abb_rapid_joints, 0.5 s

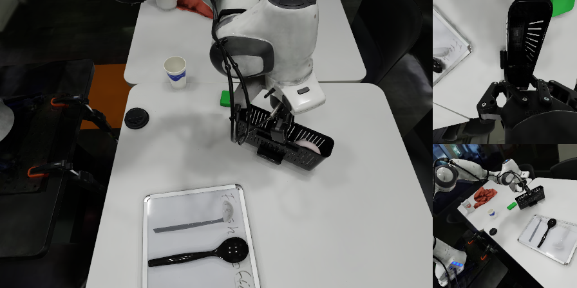R joints 15 61 -22 -78 21 146 18, 779 -42 126, 20 -11 -97, 50 86 1, 61. Camera 584 -340 666, 2 45 -89, 100 -6 -1
MoveAbsJ [15.4,61.4,-22.4,-77.6,21.1,146.0,18.3], vmax, fine, tool0;
g_MoveTo 61.1;

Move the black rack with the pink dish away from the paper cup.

MoveAbsJ [14.6,66.7,-22.9,-70.9,20.9,144.7,20.7], vmax, fine, tool0;
g_MoveTo 20.9;
